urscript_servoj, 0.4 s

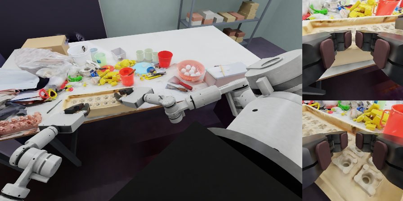R joints 128 -46 9 98 -24 -46 -86, 718 -339 83, 88 13 -45, 13 -99 -3, 27. L joints -115 -97 147 -74 2 35 -25, 750 -120 103, 63 -61 -47, -70 -72 1, 22. Torso joints 328. Base. Head -42 48. Camera 45 -42 785, 50 -45 -74, -67 -74 -1
servoj([2.2411, -0.8034, 0.1528, 1.7183, -0.4230, -0.8102, -1.4983]) # right
rq_move(186) # right
servoj([-2.0109, -1.6987, 2.5742, -1.2955, 0.0420, 0.6030, -0.4355]) # left
rq_move(200) # left
set_torso([0.328])
set_base([0.000, 0.000, 0.0000])
set_head([-0.7355, 0.8361])

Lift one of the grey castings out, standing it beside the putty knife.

servoj([2.2133, -0.8186, 0.1836, 1.7025, -0.4311, -0.7998, -1.5111]) # right
rq_move(187) # right
rq_move(201) # left
set_base([0.000, 0.000, -0.0001])
